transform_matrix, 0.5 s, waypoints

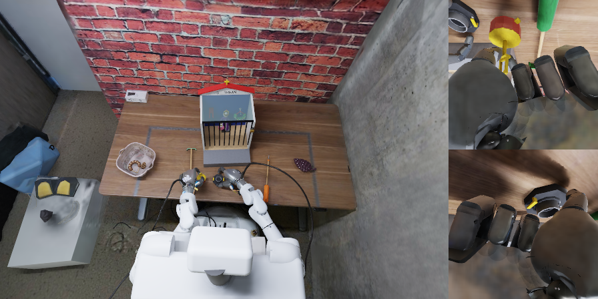R 450 28 17, 2 58 -82, -100 4 1, 70, tips -29 -117 251, -27 -199 251, -3 -137 150, 18 -140 143, 34 -152 127. L 436 132 93, 33 -37 -87, 73 68 -1, 9, tips -40 157 233, -41 173 233, -19 146 142, 0 151 132, 19 159 122. Camera -95 -1 1457, 46 1 -89, 6 -100 2
right matrix: -0.040 -0.999 0.019 0.450 -0.815 0.044 0.577 0.028 -0.578 0.007 -0.816 0.017; gripper: 0.070; thumb: -0.029 -0.117 0.251; index: -0.027 -0.199 0.251; middle: -0.003 -0.137 0.150; ring: 0.018 -0.140 0.143; little: 0.034 -0.152 0.127
left matrix: -0.593 0.733 0.334 0.436 0.633 0.680 -0.369 0.132 -0.498 -0.007 -0.867 0.093; gripper: 0.009; thumb: -0.040 0.157 0.233; index: -0.041 0.173 0.233; middle: -0.019 0.146 0.142; ring: 0.000 0.151 0.132; little: 0.019 0.159 0.122

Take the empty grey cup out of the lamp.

right matrix: -0.031 -0.999 0.028 0.452 -0.810 0.042 0.585 0.032 -0.586 -0.005 -0.811 0.024; gripper: 0.073
left matrix: -0.589 0.733 0.339 0.438 0.632 0.680 -0.372 0.132 -0.503 -0.005 -0.864 0.095; gripper: 0.000; thumb: -0.040 0.156 0.233
